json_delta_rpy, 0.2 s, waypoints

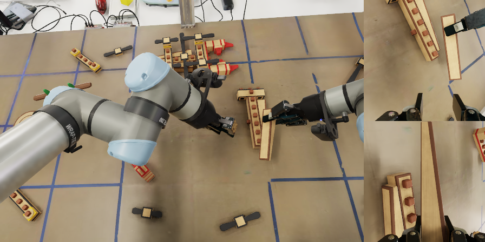R 479 -251 106, 7 71 -70, 9 69 71, 30. L 414 -98 196, -6 -55 -84, -43 -74 52, 41. Camera 181 -18 786, 41 5 -91, -2 -100 -7

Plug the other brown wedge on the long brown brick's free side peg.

{"right": {"position": {"x": -1.3, "y": 7.1, "z": 2.4}, "rotation": {"roll": 0.9, "pitch": -0.2, "yaw": -0.5}, "grip": 0.00}, "left": {"position": {"x": 24.4, "y": -86.1, "z": -27.2}, "rotation": {"roll": -7.6, "pitch": 6.0, "yaw": 4.0}, "grip": 0.48}}
